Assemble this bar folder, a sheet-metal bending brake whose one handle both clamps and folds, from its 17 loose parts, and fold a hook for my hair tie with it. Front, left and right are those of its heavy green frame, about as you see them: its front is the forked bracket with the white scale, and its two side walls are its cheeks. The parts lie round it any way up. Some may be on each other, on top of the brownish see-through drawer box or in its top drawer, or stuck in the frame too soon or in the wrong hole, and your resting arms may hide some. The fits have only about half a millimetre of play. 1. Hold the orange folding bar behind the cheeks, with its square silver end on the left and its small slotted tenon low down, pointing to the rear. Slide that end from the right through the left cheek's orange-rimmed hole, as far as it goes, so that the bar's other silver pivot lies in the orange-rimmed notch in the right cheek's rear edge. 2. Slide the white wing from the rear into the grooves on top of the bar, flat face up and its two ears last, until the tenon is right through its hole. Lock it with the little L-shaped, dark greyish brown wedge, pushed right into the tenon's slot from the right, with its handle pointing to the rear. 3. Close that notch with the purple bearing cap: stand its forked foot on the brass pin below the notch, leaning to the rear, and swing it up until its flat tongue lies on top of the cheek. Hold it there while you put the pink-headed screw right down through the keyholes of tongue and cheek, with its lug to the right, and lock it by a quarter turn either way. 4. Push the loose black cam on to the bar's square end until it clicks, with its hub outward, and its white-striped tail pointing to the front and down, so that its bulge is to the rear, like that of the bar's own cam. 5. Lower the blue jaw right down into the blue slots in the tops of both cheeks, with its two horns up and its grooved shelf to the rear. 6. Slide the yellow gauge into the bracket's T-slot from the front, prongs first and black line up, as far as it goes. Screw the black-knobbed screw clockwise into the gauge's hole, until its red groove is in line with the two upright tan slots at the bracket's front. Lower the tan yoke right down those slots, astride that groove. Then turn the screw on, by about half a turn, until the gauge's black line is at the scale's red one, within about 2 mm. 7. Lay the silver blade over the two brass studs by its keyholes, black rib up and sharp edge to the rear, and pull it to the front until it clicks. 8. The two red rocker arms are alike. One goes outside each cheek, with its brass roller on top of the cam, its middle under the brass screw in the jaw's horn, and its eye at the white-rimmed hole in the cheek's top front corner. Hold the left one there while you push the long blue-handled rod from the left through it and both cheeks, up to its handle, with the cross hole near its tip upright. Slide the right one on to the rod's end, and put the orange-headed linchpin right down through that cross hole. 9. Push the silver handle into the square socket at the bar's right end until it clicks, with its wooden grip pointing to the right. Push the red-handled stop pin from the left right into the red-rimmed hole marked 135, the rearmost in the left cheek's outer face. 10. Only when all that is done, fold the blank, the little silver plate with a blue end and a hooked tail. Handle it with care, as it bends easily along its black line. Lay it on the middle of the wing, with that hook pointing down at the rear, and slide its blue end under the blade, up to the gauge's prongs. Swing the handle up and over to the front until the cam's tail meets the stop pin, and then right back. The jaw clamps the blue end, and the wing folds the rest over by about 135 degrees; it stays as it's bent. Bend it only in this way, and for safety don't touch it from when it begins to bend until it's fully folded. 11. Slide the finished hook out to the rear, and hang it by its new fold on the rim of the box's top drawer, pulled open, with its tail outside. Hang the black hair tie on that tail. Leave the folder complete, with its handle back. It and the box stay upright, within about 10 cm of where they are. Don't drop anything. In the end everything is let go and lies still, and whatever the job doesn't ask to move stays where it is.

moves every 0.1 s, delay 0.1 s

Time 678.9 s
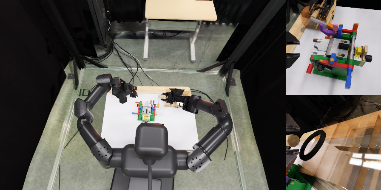C563 R544804402432561540494550414030e619718323 L490785393559581497420558489016e412738334

R499500500500500500495
R499500500500500500495
R499500500500500500495
R499500500500500500495
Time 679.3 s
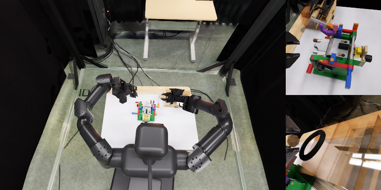C563 R544804402432561540494550414023e619718323 L490785393559581497420558489016e412738334

R499500500500500500495
R500500500500500500495
R500500500500500500495
R500500500500500500495
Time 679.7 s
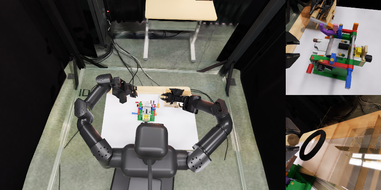C563 R544804402432561540494550414021e619718323 L490785393559581497420558489016e412738334

R500500500500499500495
R500500500500499500508
hold
hold
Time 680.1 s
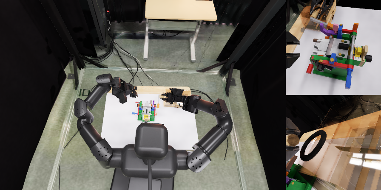C563 R543804402432561540494550414021e619718323 L490785393559581497420558489016e412738334

hold
R500495497
R500489495
R500485493
R500485492
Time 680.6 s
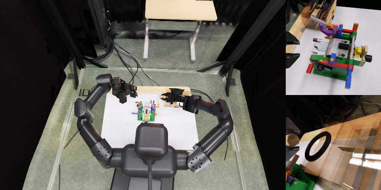C563 R543802401432561540495550414021e620716322 L490785393559581497420558489016e412738334

R500486491
R500487490
R500487489
R500488488
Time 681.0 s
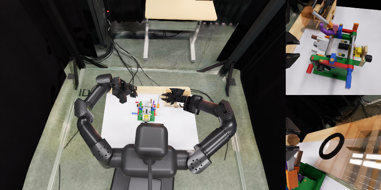C563 R543796397432561540495550414021e623713318 L490785393559581497420558489016e412738334

R500489487
R500490486
R500491486
R499492485
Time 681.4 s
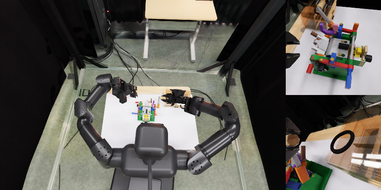C563 R543792393432561540494550414021e625711314 L490785393559581497420558489016e412738334

R499493485
R499494484
R500495483
R500496483
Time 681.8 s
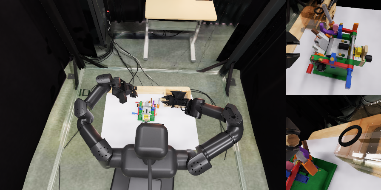C563 R542790388432561540495550414021e628709310 L490785393559581497420558489016e412738334

R499497483
R499498484
R500500483
R500501483
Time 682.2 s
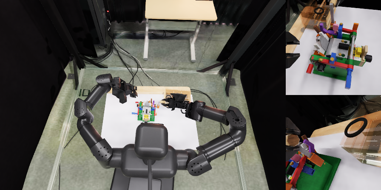C563 R542788382432561540495550414021e630709306 L490785393559581497420558489016e412738334

R500502483
R499503483
R499505483
R500506483
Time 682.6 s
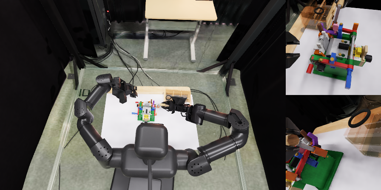C563 R542789376432561540495551414021e632710303 L490785393559581497420558489016e412738334

R500507483
R500508484
R500509485
R500510485
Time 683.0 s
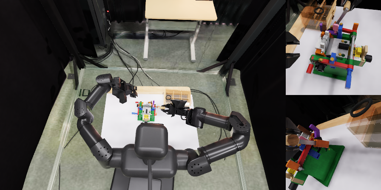C563 R541791370431561540495551414021e634711300 L490785393559581497420558489016e412738334

R500508490
R501508491
R501508492
R501509490
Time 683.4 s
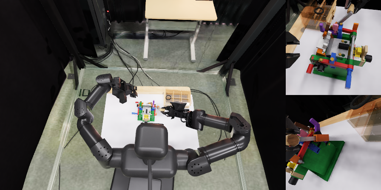C563 R541793367431561540495551414021e635712299 L490785393559581497420558489016e412738334

R501506494
R501506495
R500506495
R500507494
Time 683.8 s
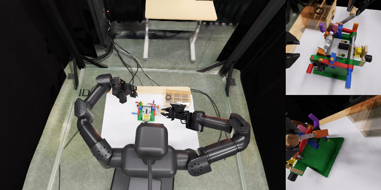C563 R541795365431561540495551414021e635713299 L490785393559581497420558489016e412738334

R501507494
R501506495
R501505497
R501503498
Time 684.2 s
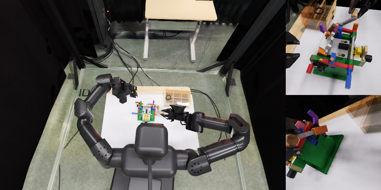C563 R541797363431561540495550414021e635713299 L490785393559581497420558489016e412738334

R501502499
hold
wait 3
R501503498
R500505497
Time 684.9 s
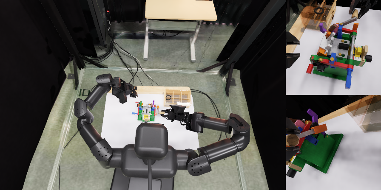C563 R541798363431561540495550414021e635714299 L490785393559581497420558489016e412738334

R500506496
R500505496
R500505496
R500506496
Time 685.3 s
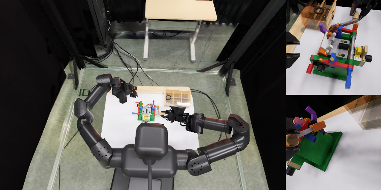C563 R541800362431561540494550414021e635714299 L490785393559581497420558489016e412738334

R500507496
R499506497
R499506497
R499506497
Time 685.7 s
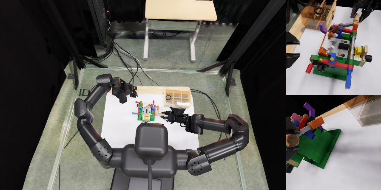C563 R541802361432561540494550414021e635715300 L490785393559581497420558489016e412738334

R500506497
R500505498
R500503498
R500503499
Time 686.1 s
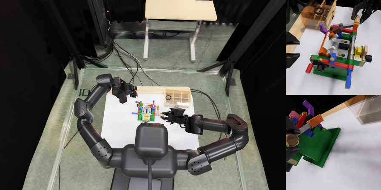C563 R541803360431560540494551414021e635716300 L490785393559581497420558489016e412738334

R500503498
R500502498
R500502498
R500502498
R500502498
R500502498
R500502498
R501496501
R501491503
R501487506
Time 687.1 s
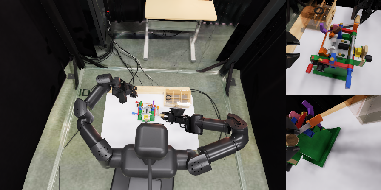C563 R541803360432561540495550414021e635715300 L490785393559581497420558489016e412738334

R500484508
R499483510
R499483511
R500484512
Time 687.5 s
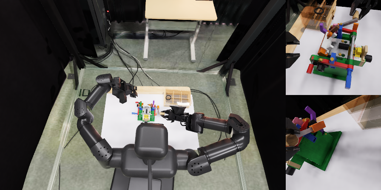C563 R541799362432562539495549413020e635714299 L490785393559581497420558489016e412738334

R500485514
R500486515
R500487515
R501488515
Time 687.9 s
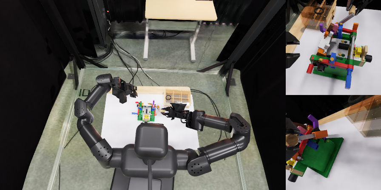C563 R541794367432562539495549413020e635712299 L490785393559581497420558489016e412738334

R501488516
R501490516
R500491517
R500492517
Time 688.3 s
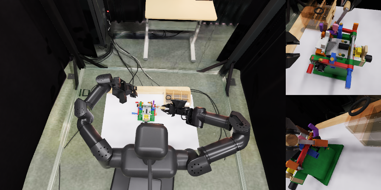C563 R542791372432561539494550413020e634710301 L490785393559581497420558489016e412738334

R500494516
R500495516
R500496516
R500497516
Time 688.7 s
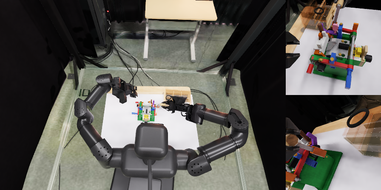C563 R542789379432561540494550413020e631709305 L490785393559581497420558489016e412738334

R501498516
R501500515
R500501516
R500502516
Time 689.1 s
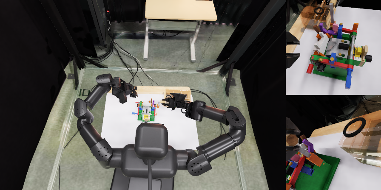C563 R542789384432561540494550414020e629709308 L490785393559581497420558489016e412738334

R500503515
R500504514
R500505514
R500506514
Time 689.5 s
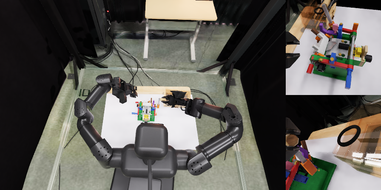C563 R543791390432561540494550414020e627710312 L490785393559581497420558489016e412738334

R500507513
R500508512
R500509512
R500510511
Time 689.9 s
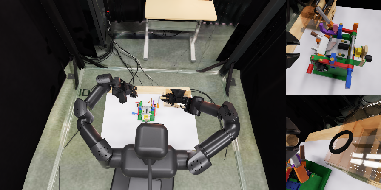C563 R543794395432561540494550414020e624711316 L490785393559581497420558489016e412738334

R500510510
R500511510
R499511509
R499511507
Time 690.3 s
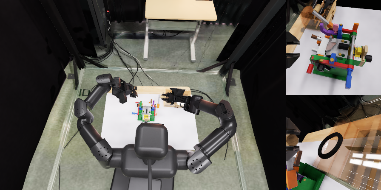C563 R544798399432561540494550414020e622714319 L490785393559581497420558489016e412738334

R499509506
R499508504
R499504502
R499504502
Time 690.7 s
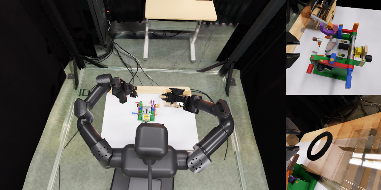C563 R544802401432561540494550414020e620716321 L490785393559581497420558489016e412738334

R498504502
R498505502
R498505502
R498504502
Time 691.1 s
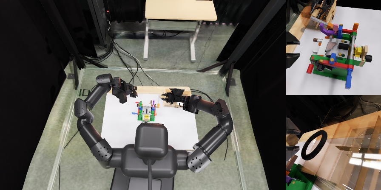C563 R544804402432561540494550414020e619718322 L490785393559581497420558489016e412738334

R498502501500500500518
R499500500500500500518
R499499500500500500513
R499498500
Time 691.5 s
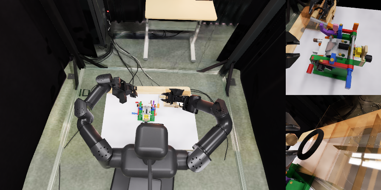C563 R544805402432562540494550414035e619718323 L490785393559581497420558489016e412738334

R499498500
R499498500
R499498500
R499498500
R499498501
R500498501
R500498501
R500498501
R500498501
R500498501
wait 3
R502497499
R505495497
R511492494
